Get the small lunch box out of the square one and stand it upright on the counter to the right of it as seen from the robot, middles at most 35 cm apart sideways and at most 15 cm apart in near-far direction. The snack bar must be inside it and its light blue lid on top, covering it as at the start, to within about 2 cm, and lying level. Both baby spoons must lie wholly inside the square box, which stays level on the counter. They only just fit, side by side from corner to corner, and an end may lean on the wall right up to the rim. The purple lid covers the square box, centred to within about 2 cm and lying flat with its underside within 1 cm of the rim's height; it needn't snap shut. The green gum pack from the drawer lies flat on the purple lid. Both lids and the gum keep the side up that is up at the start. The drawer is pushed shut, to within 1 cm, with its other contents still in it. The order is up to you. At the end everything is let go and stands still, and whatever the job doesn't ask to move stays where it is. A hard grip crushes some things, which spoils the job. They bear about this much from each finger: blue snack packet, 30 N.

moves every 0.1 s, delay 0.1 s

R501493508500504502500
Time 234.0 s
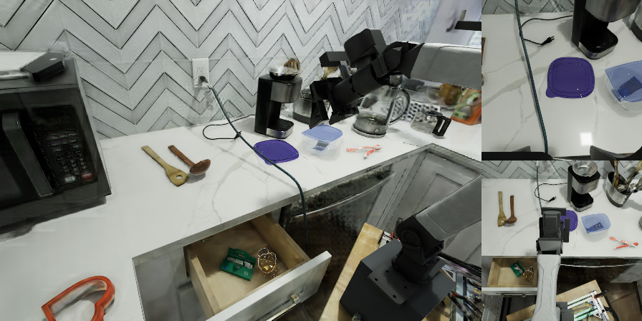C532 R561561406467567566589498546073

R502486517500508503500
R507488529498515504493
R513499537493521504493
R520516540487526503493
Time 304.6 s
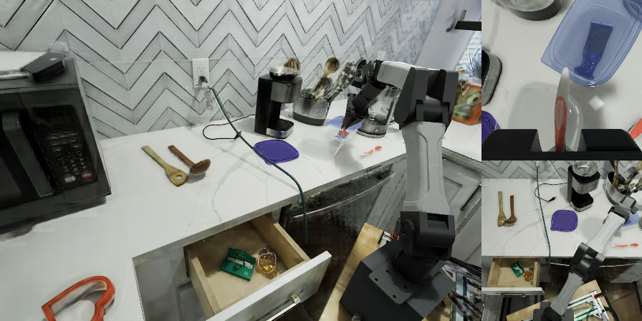C532 R606587465486585550597523488009

R478484517515472494492
R479484517515474495492
R480485517515475495492
R480487517515476495492
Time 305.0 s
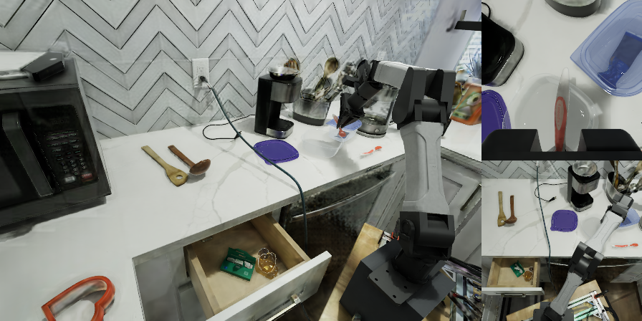C532 R602587465477583550597521511009

R480489517515476495492
R481496517513478496492
R483500518512481497492
R485504518510484497492
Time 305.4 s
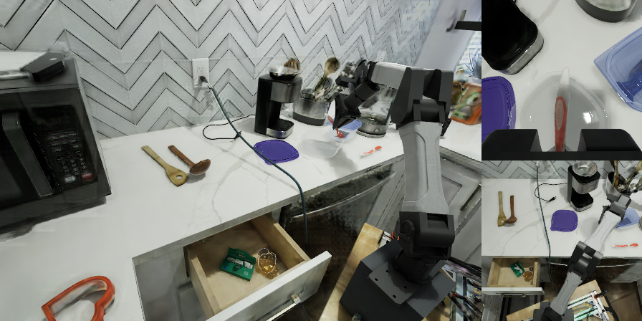C532 R598588465469582549594518529009

R486508518509487498492
R488511517507490498492
R490514517505492499492
R491515517504494499492
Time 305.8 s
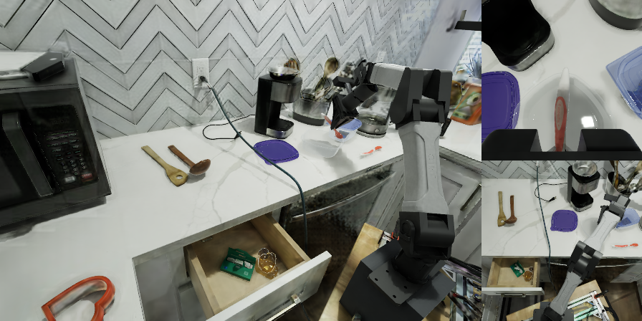C532 R597589465466581548591517537009

R492516517504495499492
R492513517504496499492
R492510517505496499492
R492508517505496499492
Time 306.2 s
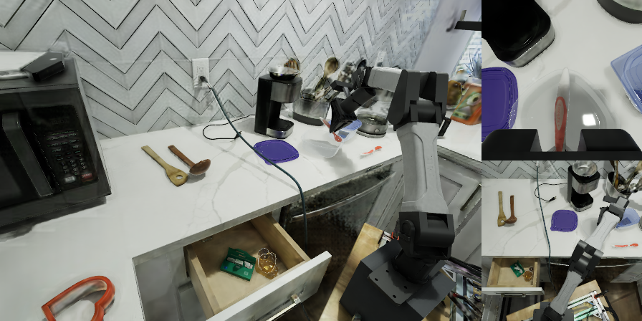C532 R597592464465582546591518537009

R492507517506496499492
R493506517506496499492
R492505517506496499492
R493505517506496499492
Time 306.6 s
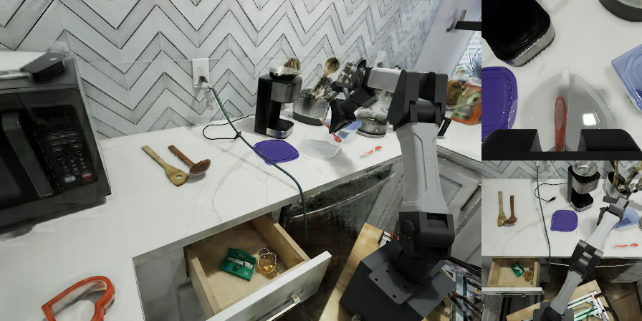C532 R597593465465582545591518537009

R493505517506496499492
R493504516506497499492
R495499513505498499492
R498493510505499499492
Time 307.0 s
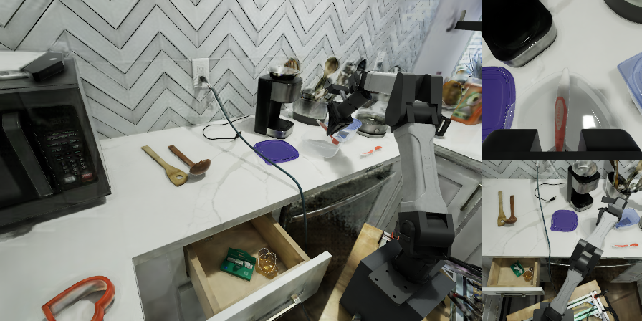C532 R595596467464582545590517540009

R501492507504500499492
R502493504
R502496501
R502497499
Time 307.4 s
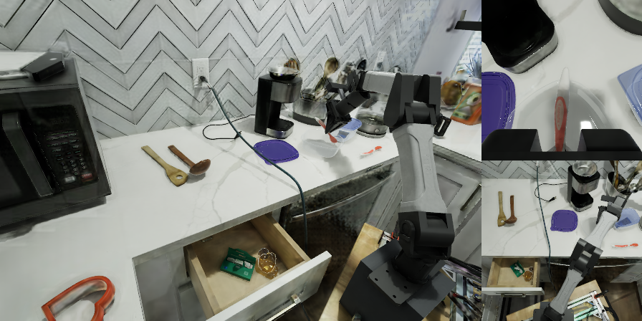C532 R594595469464580548590515542009

R502498499
R502499498
R502499498
R502499498
R502499498
R501499498
R501499498
R501499498
R501499498
R501499498
R500499498
R501499498
R501504496498500500492
R501509495497501500492
R501518494495501500492
R500525493493500500492
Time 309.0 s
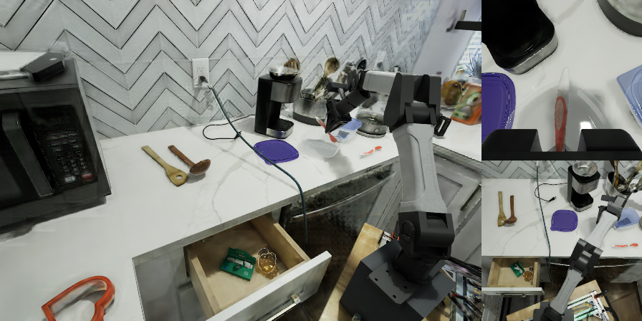C532 R594595469464580548590515542009

R500529493493500501492
R500527494493500501492
R500532493492500500492
R499534494492500500492
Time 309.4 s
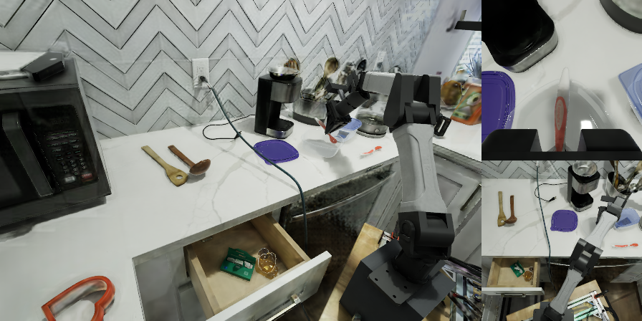C532 R594596469464580548590516541009

R499535493492500500492
R500535493492500500492
R500532494492501500492
R501532494493501500492
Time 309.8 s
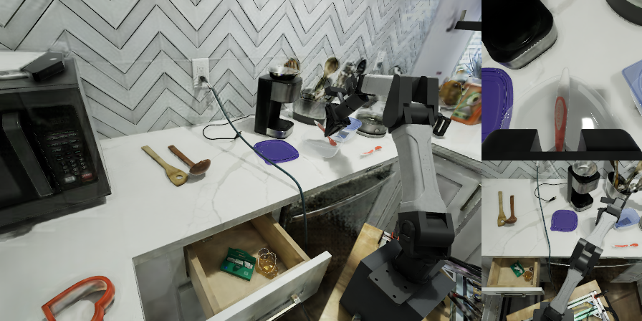C532 R594599468464581546590517541009

R500533494493500501492
R500531494493500501492
R500528496494500500492
R500526496494500500492
